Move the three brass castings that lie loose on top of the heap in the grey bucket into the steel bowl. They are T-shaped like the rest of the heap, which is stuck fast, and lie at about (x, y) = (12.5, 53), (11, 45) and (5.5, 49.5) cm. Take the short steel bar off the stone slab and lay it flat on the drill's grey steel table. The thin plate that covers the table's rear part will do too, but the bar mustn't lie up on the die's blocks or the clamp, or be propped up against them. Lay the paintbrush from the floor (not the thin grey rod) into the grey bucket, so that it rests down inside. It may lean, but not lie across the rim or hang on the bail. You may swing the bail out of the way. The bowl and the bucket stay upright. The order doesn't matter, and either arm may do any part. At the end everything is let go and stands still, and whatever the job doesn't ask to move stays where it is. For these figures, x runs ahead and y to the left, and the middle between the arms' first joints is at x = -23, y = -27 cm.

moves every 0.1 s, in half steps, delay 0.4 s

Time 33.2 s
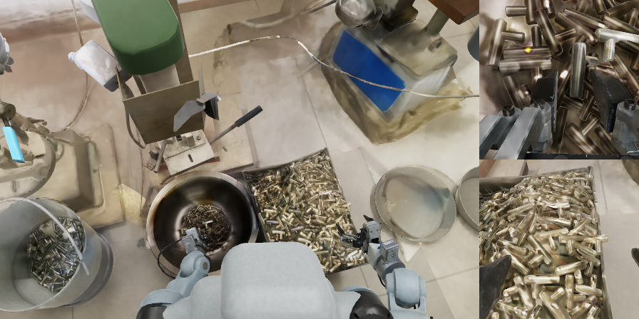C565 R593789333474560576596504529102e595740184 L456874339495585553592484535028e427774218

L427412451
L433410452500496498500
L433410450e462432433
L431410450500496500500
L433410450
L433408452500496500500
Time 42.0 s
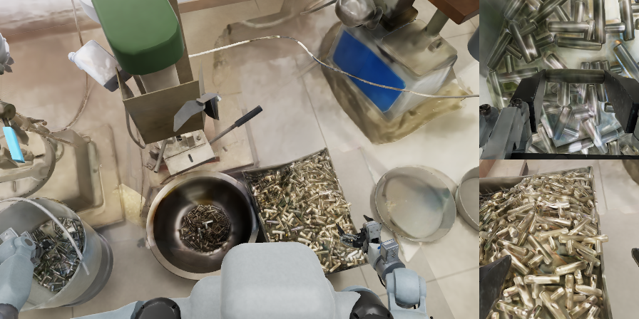C565 R593789333474560576596504529102e595740184 L320823316481597517570501571048e372701235

L497496508
L498496506
L500498506
L500498504
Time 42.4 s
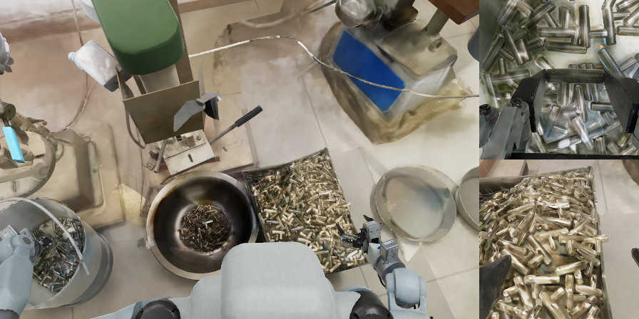C565 R593789333474560576596504529102e595740184 L321822317481597518570500571048e372702232

hold
hold
hold
hold
L529466482508504503490
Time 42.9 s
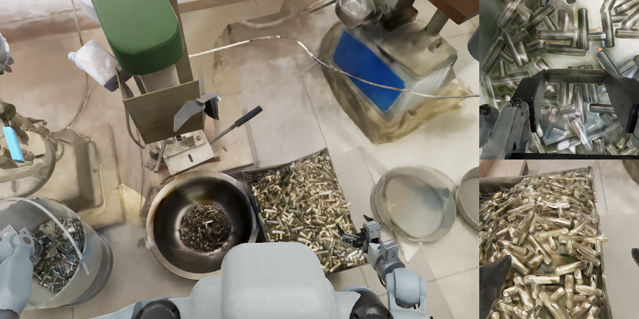C565 R593789333474560576596504529102e595740184 L321822317481596519570500571048e374703227

L558432464518510505490
L579418455524512504490
L588414464524514502490e564462376
L588412466522512503490e567444392
L583414457518512505490
L589418460518512503490
L587418461518512503490
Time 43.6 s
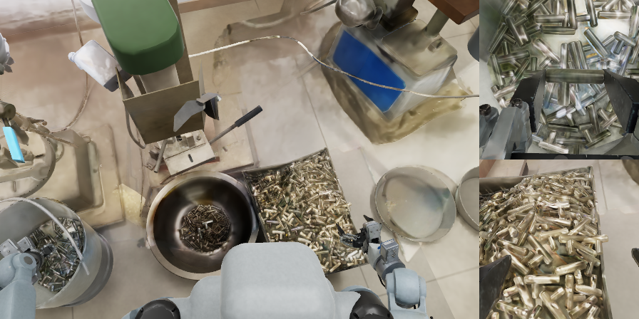C565 R593789333474560576596504529102e595740184 L333807309480592534575492566048e384702206

L590418466516512503490
L590420466514510503490
L584438477510508501490
L575458487504508498490
